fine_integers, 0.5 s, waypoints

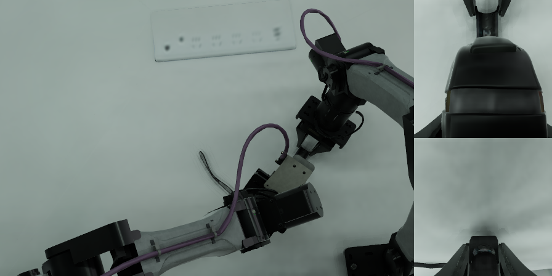R 235 -192 25, -37 32 -87, -67 -74 2, 23. L 156 -121 40, 37 -33 -87, -66 -75 1, 48. Camera 48 24 1053, 21 -2 -98, -10 -100 0
23491,-19232,2529,-26960,10413,7075,2333,15640,-12056,4022,26810,-10094,7160,4754

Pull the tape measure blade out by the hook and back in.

21074,-17403,2423,-26945,10612,6898,1728,15637,-12070,4025,26810,-10095,7160,436
